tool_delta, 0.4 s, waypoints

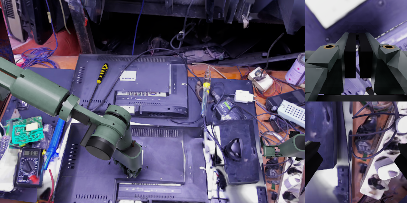R 403 844 366, 1 97 24, 100 1 -8, 75. L -73 860 324, 0 100 0, 81 0 -58, 3. Camera 967, 0 83 56, 100 0 0

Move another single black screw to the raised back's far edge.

R501503499 L500500493500500500497
